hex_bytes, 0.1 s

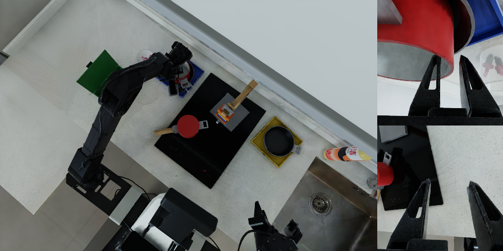R 231 697 -159, 15 76 63, 53 47 -70, 39. L -82 841 387, -7 90 43, -98 2 -20, 17. Camera 900, 0 99 17, 100 0 0

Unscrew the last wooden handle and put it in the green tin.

80080080080080080099C8008027917E681680ED46
